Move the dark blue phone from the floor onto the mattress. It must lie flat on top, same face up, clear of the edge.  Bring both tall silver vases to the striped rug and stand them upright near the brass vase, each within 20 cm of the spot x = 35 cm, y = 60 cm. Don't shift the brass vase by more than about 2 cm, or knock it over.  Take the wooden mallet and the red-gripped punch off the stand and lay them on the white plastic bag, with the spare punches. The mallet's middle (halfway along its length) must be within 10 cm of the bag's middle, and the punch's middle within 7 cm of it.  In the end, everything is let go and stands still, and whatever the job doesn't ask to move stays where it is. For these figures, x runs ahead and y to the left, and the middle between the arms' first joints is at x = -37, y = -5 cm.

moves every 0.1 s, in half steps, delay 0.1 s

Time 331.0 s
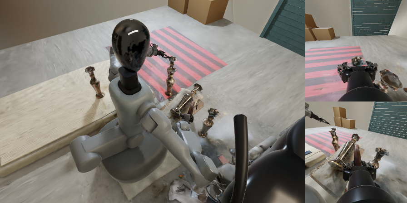C551 R581782439542556571588493454039e557701303 L545760628574550545551500414096e423695538

R562674308491574511490e463546488
R531670275486574508490e458542485
R503656249481572505490e456536483
R470638236476568505490e455530482
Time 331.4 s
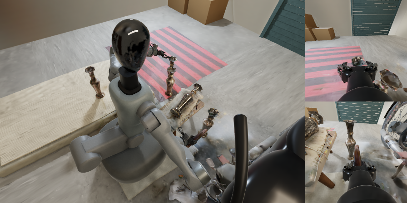C551 R592816396569563536551493415039e550710300 L545760628574550545551500414096e423695538

R450608236473562501490e455526482
R432580253473554499490e455520482
R425554280475546499490e460516484
R428534319479538498490e467510487
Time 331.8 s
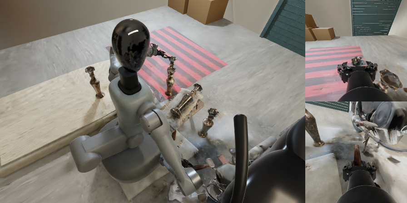C551 R580836343574566491510476404039e541714297 L545760628574550545551500414096e423695538

R443518366485526498490e476506490
R466510424491514498490e486504494
R490502472496506499490e493502498
hold
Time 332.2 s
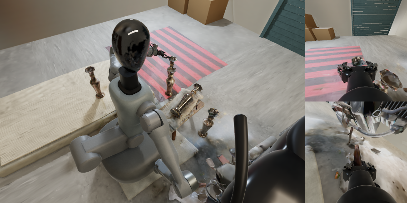C551 R570839319572564473494466406039e537715295 L545760628574550545551500414096e423695538

hold
hold
hold
R497504476
R495508452
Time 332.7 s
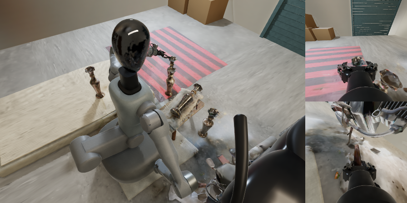C551 R570839318572564473494467406039e536715295 L545760628574550545551500414096e423695538

R496514437
R497520438498502501490e475494486
R497530445e467506487
R503536451
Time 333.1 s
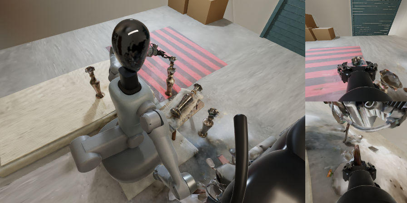C551 R568843308571564472494466406039e534714293 L545760628574550545551500414096e423695538

R504542463501502498490
R499548467
R498550480e453538503
R500544485e448534500
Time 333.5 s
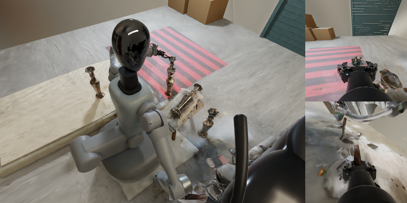C551 R568853301571564472493467406039e529719293 L545760628574550545551500414096e423695538

R501534489
R505518495
R501516498
R504518499e467516501
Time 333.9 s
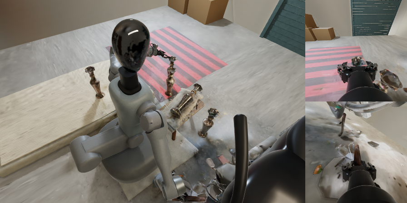C551 R568859299571564471492467406039e522724294 L545760628574550545551500414096e423695538

R502518499e460516499
R501514496
R504510501
R504510499
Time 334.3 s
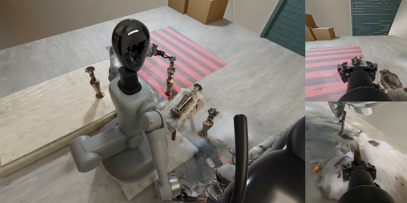C551 R568862299571564471492467406039e516727294 L545760628574550545551500414096e423695538

R504512501e470512502
R504512499e465512502
R501508498
R500504500
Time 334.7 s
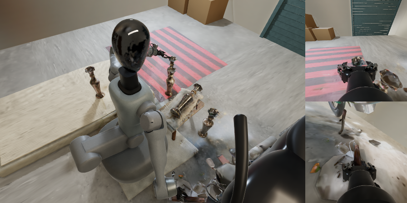C551 R568864298571564471492467406039e513729294 L545760628574550545551500414096e423695538

hold
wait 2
R501500502500500500519
R501500502500500500519
R501500502500500500517
